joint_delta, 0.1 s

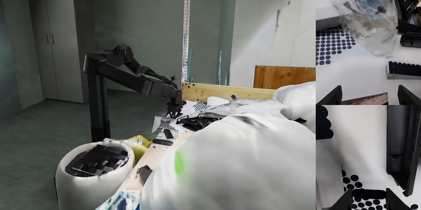R joints -76 9 105 -69 -88 -2 71, 470 7 48, -8 -1 -100, 86 -50 -6, 35. L joints 9 -54 -31 120 48 22 -33, 416 248 134, 81 -30 -50, -34 -94 0, 59. Camera 984 -1733 795, -32 88 -34, 94 34 0

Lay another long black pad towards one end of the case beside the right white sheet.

R494531493488488491502495 L500500500500500500500501
